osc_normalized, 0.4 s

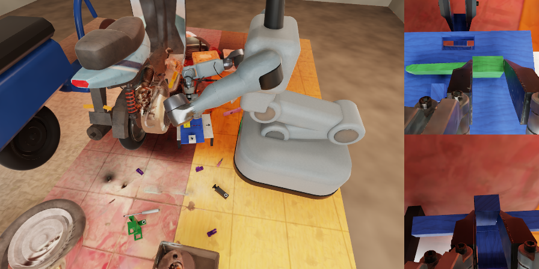R 421 -169 68, -12 40 -91, -95 -31 -1, 18. L 368 -107 139, 22 -61 -77, -94 -33 0, 25. Camera 63 880 1126, 16 -63 -76, -97 -25 0

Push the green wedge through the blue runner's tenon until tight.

[-0.013, -0.020, -0.057, -0.182, -0.054, 0.032, 0.74, 0.000, 0.000, 0.000, 0.000, 0.000, 0.000, 1.00]
